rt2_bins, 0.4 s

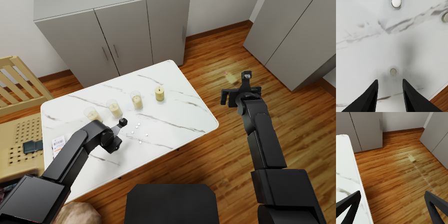R 613 -264 177, 85 -7 -53, 0 -99 12, 99. L 418 263 36, 0 0 -100, -59 -80 0, 36. Base. Camera 217 23 686, 50 0 -87, 0 -100 0

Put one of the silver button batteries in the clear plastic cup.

0 128 128 128 128 128 128 2 128 128 125 129 128 128 164 128 128 128
